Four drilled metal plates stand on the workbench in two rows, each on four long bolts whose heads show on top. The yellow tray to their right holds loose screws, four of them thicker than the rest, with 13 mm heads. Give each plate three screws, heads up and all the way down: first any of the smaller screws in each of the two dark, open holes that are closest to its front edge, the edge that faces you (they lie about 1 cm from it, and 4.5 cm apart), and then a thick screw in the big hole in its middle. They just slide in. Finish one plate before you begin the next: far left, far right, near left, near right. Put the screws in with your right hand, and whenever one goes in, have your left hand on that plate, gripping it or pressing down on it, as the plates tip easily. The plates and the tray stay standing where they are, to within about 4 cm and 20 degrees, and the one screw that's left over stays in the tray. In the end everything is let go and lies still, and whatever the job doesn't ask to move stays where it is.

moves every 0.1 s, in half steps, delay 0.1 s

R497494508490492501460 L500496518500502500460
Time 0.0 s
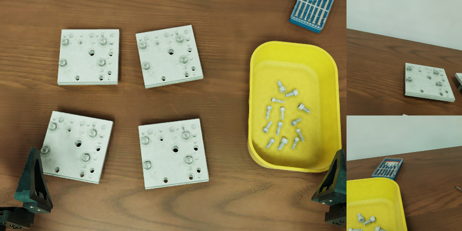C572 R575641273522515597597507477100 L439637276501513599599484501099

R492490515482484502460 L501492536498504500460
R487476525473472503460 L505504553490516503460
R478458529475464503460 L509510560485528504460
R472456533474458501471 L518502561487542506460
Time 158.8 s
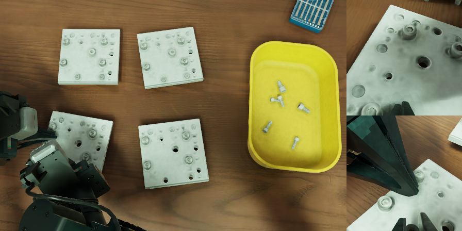C572 R454667280455552573584497554009 L449672290579561509516494401000

R484494480498490504500 L495524489493504509500
R486490482498492504500 L495524489493504509500
R486488484498492504500 L495524489493504509500
R486488484498492504500 L495524489493504507500
R486488484498492504500 L496524487493504507500
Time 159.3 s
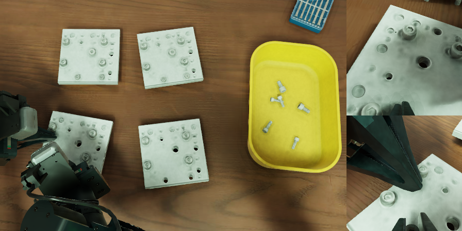C572 R454668279454552572583497555009 L449672290579561509516494401000

R488488486498494504500 L495524489493504509500
R493488491 L495524489493504509500
R497486496 L496524487493504507500
R498486500 L496524487493504507500
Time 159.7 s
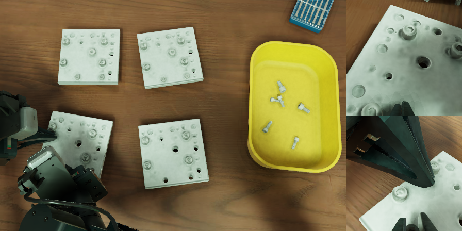C572 R452668277452553570582498558009 L449672290579561509516494401000

R498484500 L496524487493504509500
R498484502 L496524487493504509500
R498486502 L496524487493504507500
R500490502 L496524487493504507500
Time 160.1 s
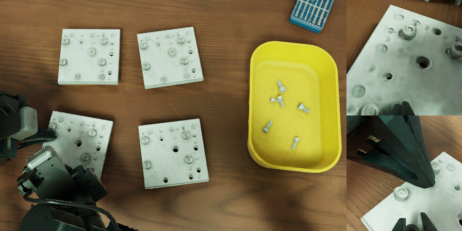C572 R452667277452553570582498558009 L449672290579561509516494401000

R500496502 L496524487493504507500
L496524487493504507500
L496524487493504509500
L496524487493504509500
R494498497499496504500 L496524487493504507500
R487500492497492506500 L496524487493504507500
R489506493498494504500 L496524487493504507500
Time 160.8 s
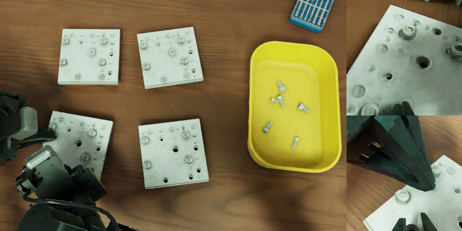C572 R451666277450552569581500559009 L449672290579561509516494401000

R495516495 L496524487493504507500
R498522498498498498500 L496524487493504507500
R502530496497498494500 L496524487493504509500
R504538497497498492500 L496524487493504509500
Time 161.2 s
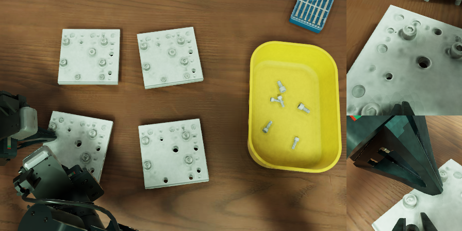C572 R451666277448552568580501560009 L449672290579561509516494401000

R504542497495498491500 L496524487493504507500
R504546497495498491500 L496524487493504507500
R506550497495498489500 L496524487493504507500
R506552499497500490500 L496524487493504507500
R506552499497500492500 L496524487493504507500
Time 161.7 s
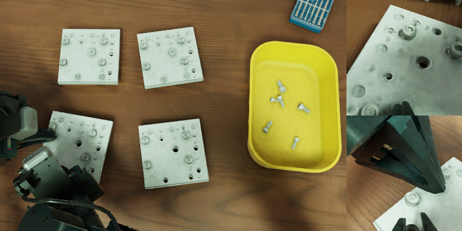C572 R450667276448553568580501560009 L449672290579561509516494401000

R504548499497500492500 L496524487493504509500
R504544501499500494500 L496524487493504507500
R504540499497500494500 L496524487493504507500
R506538499497500492500 L496524487493504507500
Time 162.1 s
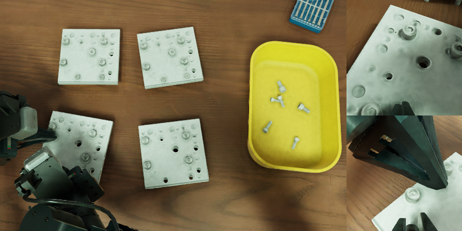C572 R450669276448552568580501560009 L449672290579561509516494401000

R508538497497500492500 L496524487493504507500
R508538497497500492500 L496524487493504509500
R506532497497500492500 L496524487493504509500
R506528499497500494500 L496524487493504507500
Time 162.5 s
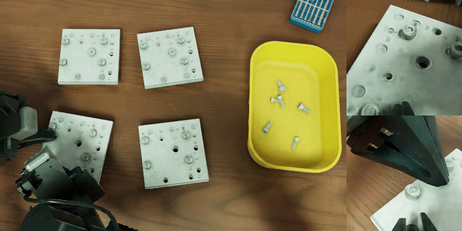C572 R450670276449553567580500560009 L449672290579561509516494401000

R506526499499500494500 L496524487493504507500
R504522499 L496524487493504507500
R504514499 L496524487493504509500
R504510501 L496524487493504509500
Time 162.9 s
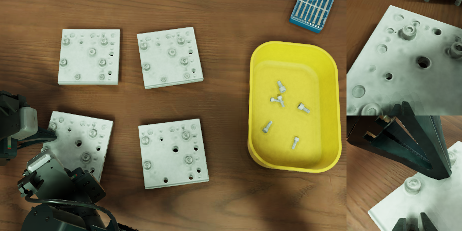C572 R451672276449554567580500560009 L449672290579560509516494401000

R504508499 L496524487493504509500
R504508501 L496524487493504509500
R504508499 L496524487493504509500
R504508499 L496524487493504509500
R504508499 L496524487493504509500
R504508499 L496524487493504509500
R504508501 L496524487493504509500
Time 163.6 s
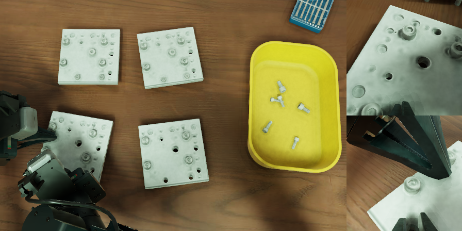C572 R451672276450554567580499560009 L449672290579560509516494401000

R504506501 L496524487493504509500
R504506501 L496524487493504509500
R502506498 L496524487493504509500
R504506501 L496524487493504509500
R502506500 L496524487493504509500
R502506498 L496524487493504509500
R502506498 L496524487493504509500
R502504500 L496524487493504509500
R502504500 L496524487493504509500
R502504498 L496524487493504509500
R500502500500500500514 L496524487493504509500
R500500502500500500512 L496524487493504509500
R494480503503500506507 L496524487493504509500
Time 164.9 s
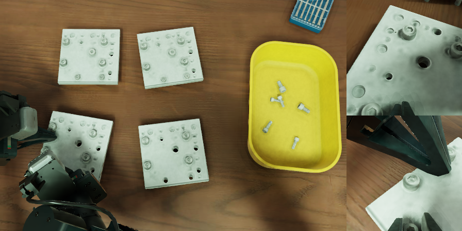C572 R451674276450555567580498561020 L449672290579560509516494401000

R485458506504500515500 L496524487493504509500
R481432508505500521500 L496524487493504509500
R477408507509500525500 L496524487493504509500
R491384509503508521500 L496524487493504509500
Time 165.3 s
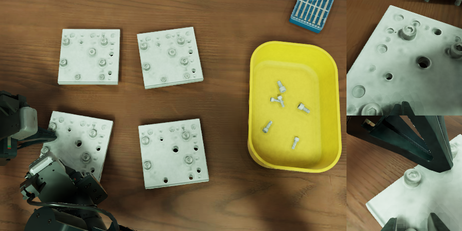C572 R452674275451556567579498561020 L449672290579560509516494401000

R505360511498516516500 L496524487493504509500
R524350519496524518500 L496524487493504509500
R501352526502520531500 L496524487493504509500
R510358532504524533500 L496524487493504509500
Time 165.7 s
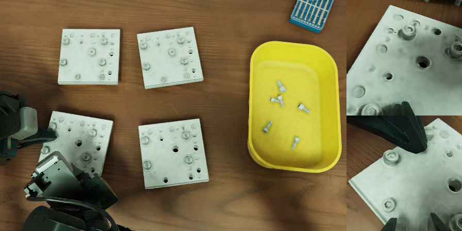C572 R459668274460564565582494556020 L449672290579560509516494401000

R532370536499526526500 L496524487493504509500
R522378535503524527500 L496524487493504509500
R525378540504524531500 L496524487493504509500
R538392535501526526500 L496524487493504509500
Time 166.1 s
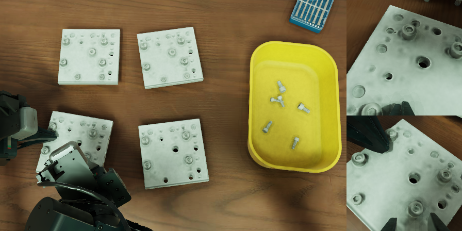C572 R466664275467568565586494550020 L449672290579560509516494401000

R558396538497530522500 L496524487493504509500
R540402533501524524500 L496524487493504509500
R541408529501524526500 L496524487493504509500
R553418527497524522500 L496524487493504509500
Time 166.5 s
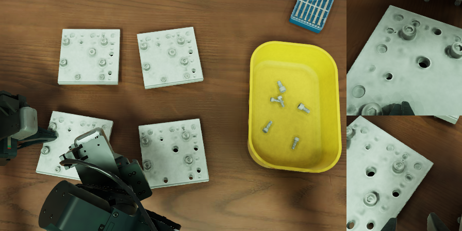C572 R479660278478574564592493539020 L449672290579560509516494401000

R569424527493526519500 L496524487493504509500
R547426526499522522500 L496524487493504509500
R545430524499522524500 L496524487493504509500
R554436521495522522500 L496524487493504509500
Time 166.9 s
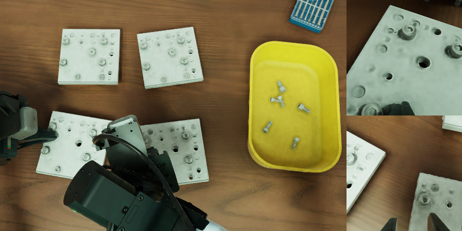C572 R489658280486578561595493531020 L449672290579560509516494401000

R568438523493524519500 L496524487493504509500
R545436524499520522500 L496524487493504509500
R544438522499520522500 L496524487493504509500
R554444521495520520500 L496524487493504509500
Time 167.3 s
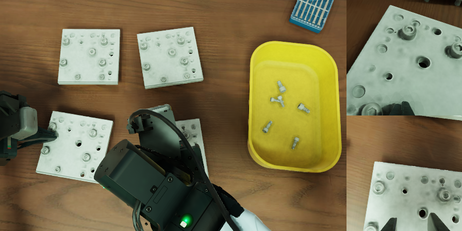C572 R501657281494583556598493521020 L449672290579560509516494401000

R567444525493524519500 L496524487493504509500
R546442522499520520500 L496524487493504509500
R544444522499518520500 L496524487493504509500
R552446523499520520500 L496524487493504509500
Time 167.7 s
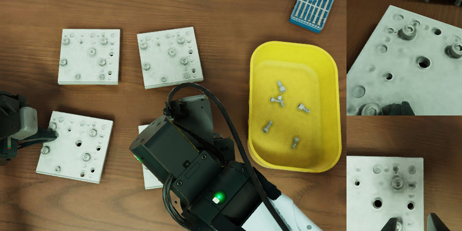C572 R515657282502589546599493509020 L449672290579560509516494401000

R565444528498522518500 L496524487493504509500
R543442526504516519500 L496524487493504509500
R541444527504514519500 L496524487493504509500
R549444530504516519500 L496524487493504509500
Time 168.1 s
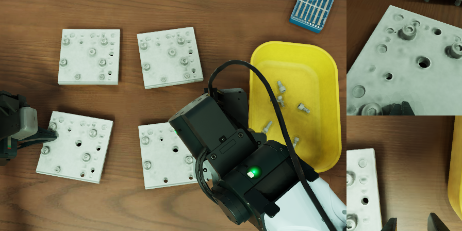C572 R526658283506592538600494500020 L449672290579560509516494401000

R562442534502518516500 L496524487493504509500
R540440533508514517500 L496524487493504509500
R537438539510512517500 L496524487493504509500
R545440540508514517500 L496524487493504509500
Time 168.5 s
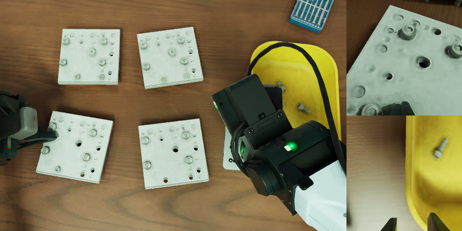C572 R538659283509596528599493490020 L449672290579560509516494401000

R563444544506518515500 L496524487493504509500
R543446544510512513500 L496524487493504509500
R541460542508512513500 L496524487493504509500
R549470541504512513500 L496524487493504509500
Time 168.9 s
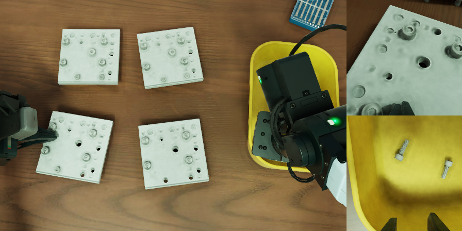C572 R550659284509598519598495479020 L449672290579560509516494401000

R565478543500518512500 L496524487493504509500
R543470542507512511500 L496524487493504509500
R529488542509512511500 L496524487493504509500
R521500543507514511500 L496524487493504509500
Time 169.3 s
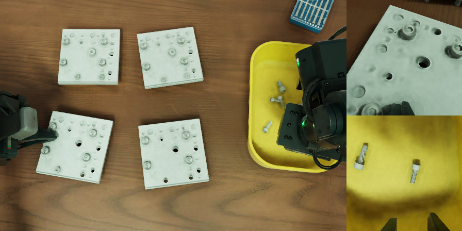C572 R558662285508599510596495472020 L449672290579560509516494401000

R523512541505518511500 L496524487493504509500
R516498544511514509500 L496524487493504509500
R508490547515514510500 L496524487493504509500
R502490547515514508500 L496524487493504509500
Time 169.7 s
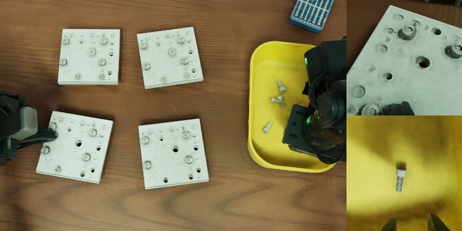C572 R562670284506600501594494466020 L449672290579560509516494401000

R500492546515514508500 L496524487493504509500
R500488546517514508500 L496524487493504509500
R502482547517514506500 L496524487493504509500
R502480545517512506500 L496524487493504509500
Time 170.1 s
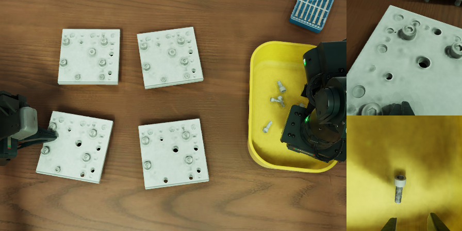C572 R562675284505600497593494463020 L449672290579560509516494401000

R500476544518510504500 L496524487493504509500
R500474546522510505500 L496524487493504509500
R500476548522508505500 L496524487493504509500
R500480544522508505500 L496524487493504509500
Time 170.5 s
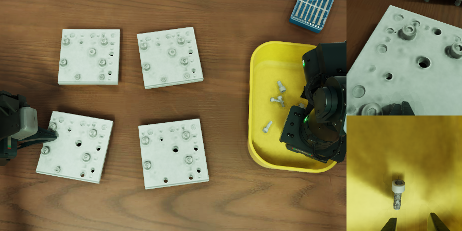C572 R562676285504600496592495462020 L449672290579560509516494401000

R501480540520508505500 L496524487493504509500
R501476536518508502500 L496524487493504509500
R502474533516508502500 L496524487493504509500
R502474533516508502500 L496524487493504509500
